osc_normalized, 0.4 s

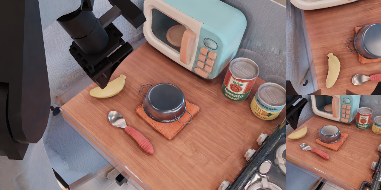R 266 200 80, 33 -7 -94, -20 -98 1, 49. Camera 33 -156 593, 42 40 -81, 68 -73 0

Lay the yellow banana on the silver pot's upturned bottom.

[0.100, -0.016, -0.224, -0.012, -0.001, -0.082, -0.19]
